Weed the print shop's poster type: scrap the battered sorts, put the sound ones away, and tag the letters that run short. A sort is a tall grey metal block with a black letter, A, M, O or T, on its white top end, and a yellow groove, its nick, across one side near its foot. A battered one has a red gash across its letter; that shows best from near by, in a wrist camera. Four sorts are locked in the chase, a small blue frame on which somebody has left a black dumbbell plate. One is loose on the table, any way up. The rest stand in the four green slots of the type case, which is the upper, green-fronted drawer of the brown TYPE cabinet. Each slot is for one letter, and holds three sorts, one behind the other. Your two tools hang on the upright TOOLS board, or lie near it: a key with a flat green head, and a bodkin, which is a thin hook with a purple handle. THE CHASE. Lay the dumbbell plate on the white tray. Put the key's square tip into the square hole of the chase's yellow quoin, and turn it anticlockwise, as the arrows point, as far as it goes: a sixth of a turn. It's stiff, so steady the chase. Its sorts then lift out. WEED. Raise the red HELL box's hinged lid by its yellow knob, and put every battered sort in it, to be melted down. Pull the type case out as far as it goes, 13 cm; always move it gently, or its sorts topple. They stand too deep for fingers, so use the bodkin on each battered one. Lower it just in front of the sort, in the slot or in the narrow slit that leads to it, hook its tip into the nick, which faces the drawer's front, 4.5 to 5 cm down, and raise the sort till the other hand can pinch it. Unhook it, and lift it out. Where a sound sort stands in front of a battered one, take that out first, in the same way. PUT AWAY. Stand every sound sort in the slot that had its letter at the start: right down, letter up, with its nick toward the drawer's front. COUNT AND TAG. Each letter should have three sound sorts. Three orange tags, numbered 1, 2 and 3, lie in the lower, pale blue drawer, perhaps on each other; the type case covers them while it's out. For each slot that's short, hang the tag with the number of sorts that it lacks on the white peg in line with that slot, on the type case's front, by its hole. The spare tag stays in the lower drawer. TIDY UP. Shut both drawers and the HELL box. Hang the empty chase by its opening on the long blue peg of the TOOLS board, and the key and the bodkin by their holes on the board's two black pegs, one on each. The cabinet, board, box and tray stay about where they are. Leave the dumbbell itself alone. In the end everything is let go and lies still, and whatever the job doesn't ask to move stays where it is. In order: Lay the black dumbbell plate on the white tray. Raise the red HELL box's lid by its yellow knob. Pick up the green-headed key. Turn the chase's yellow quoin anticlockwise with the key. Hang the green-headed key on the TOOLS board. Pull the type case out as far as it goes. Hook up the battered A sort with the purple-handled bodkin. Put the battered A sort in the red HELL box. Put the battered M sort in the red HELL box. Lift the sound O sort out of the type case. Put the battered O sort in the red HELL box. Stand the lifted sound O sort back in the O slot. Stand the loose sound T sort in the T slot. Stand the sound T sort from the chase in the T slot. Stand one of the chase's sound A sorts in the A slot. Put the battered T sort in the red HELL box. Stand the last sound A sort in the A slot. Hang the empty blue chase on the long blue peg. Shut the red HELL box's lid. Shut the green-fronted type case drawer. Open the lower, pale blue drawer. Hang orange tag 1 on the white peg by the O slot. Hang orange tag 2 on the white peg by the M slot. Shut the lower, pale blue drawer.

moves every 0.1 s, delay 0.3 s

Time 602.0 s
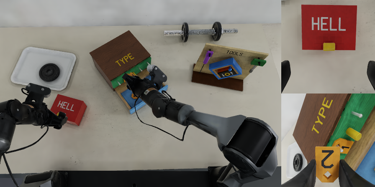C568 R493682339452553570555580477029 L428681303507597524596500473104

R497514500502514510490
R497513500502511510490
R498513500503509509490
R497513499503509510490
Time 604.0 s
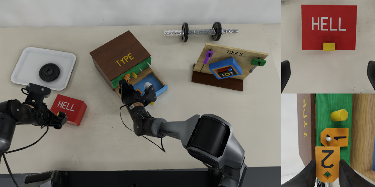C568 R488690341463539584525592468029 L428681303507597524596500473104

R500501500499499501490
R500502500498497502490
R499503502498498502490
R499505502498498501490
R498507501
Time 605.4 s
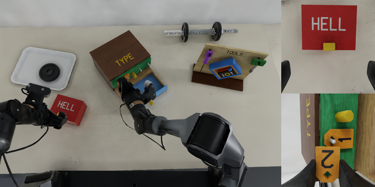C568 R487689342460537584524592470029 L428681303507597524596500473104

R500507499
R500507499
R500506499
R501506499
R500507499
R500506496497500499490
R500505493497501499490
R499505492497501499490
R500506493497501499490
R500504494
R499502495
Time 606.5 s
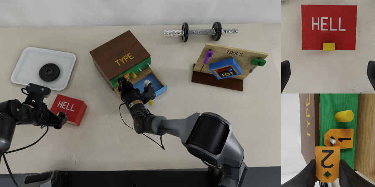C568 R487690342461539584524592468029 L428681303507597524596500473104

R499501495
R499500495
R500499496
R501499498
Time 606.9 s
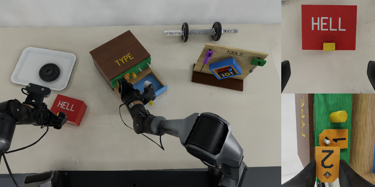C568 R487691342462540583524591467029 L428681303507597524596500473104

hold
hold
hold
hold
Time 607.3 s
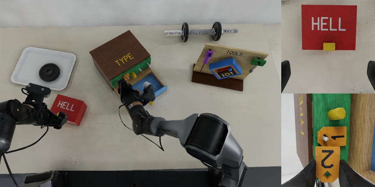C568 R486691341462540583524591467029 L428681303507597524596500473104

hold
hold
hold
hold
hold
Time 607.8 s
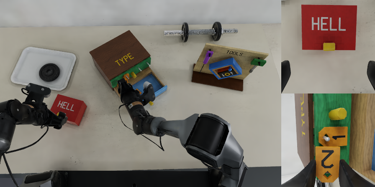C568 R487691341461541583524591467029 L428681303507597524596500473104

hold
R500501502
R500501504
R499502506
R498502506
R498501506
R498501506
R498501505
R498501505
R498501505
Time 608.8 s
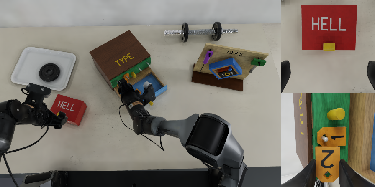C568 R487692341462541583524591466029 L428681303507597524596500473104

R498500504
R499500502
hold
hold
hold
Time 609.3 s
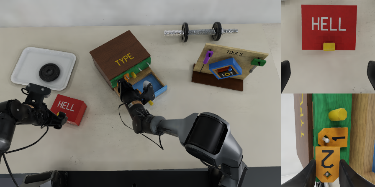C568 R486692342461540583524591467029 L428681303507597524596500473104

R498501503
R496501506
R495501507
R495501507
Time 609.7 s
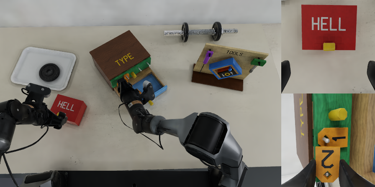C568 R486692342461540583524591467029 L428681303507597524596500473104

R497501504
R499501502
R499500501500500499514
R500500501500500499513
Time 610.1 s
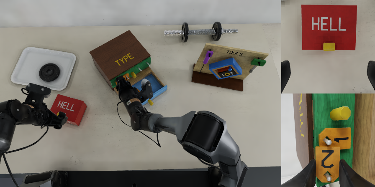C568 R484692345461540583523591466029 L428681303507597524596500473104

R500500501500500499508
hold
hold
hold
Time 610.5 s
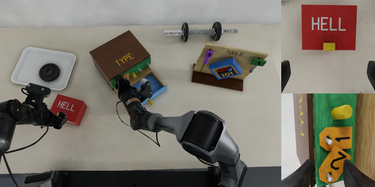C568 R484692345461540583524591467041 L428681303507597524596500473104

hold
hold
R501498493
R502495486500499500500
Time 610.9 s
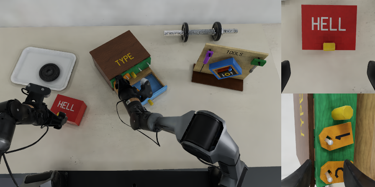C568 R484692345461541583524591467041 L428681303507597524596500473104

R503495487
R504493486
R505492487
R505492487
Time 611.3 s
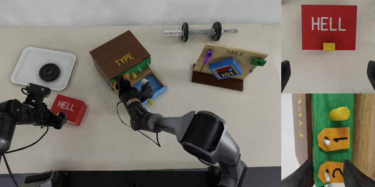C568 R485692343461542582525591466041 L428681303507597524596500473104

R505492488
R505493491
R505493491
R505492491
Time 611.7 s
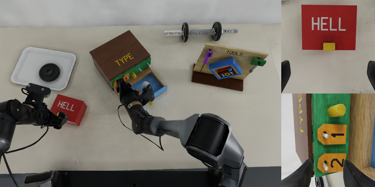C568 R486691339461542582525590465041 L428681303507597524596500473104

R505492490
R504493493
R503494495
R503495497
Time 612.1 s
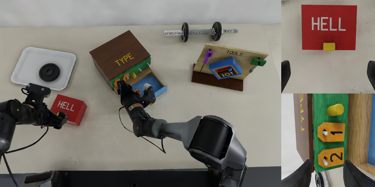C568 R487690338461542582525590465041 L428681303507597524596500473104

R503495497
R503496497
R503496497
R502496498
R501498499
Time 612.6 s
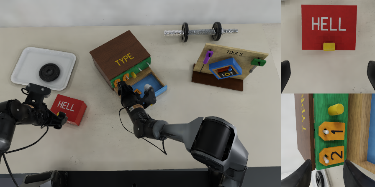C568 R487689337461542582525591466041 L428681303507597524596500473104

hold
hold
hold
hold
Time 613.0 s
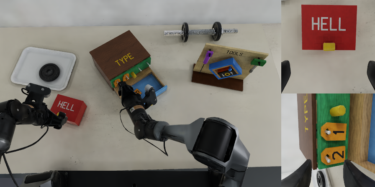C568 R488688336461541583525591467041 L428681303507597524596500473104

R505501497502497495500
R511501495504494489500
R516502491506490483500
R518502490507488480500
R518502489508487479500
R519502490508487479500
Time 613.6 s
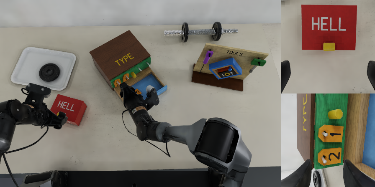C568 R491689334461542582534589471041 L428681303507597524596500473104

R520502490509486479500
R521502490509486479500
R521502490509486479500
R521502490509486479500
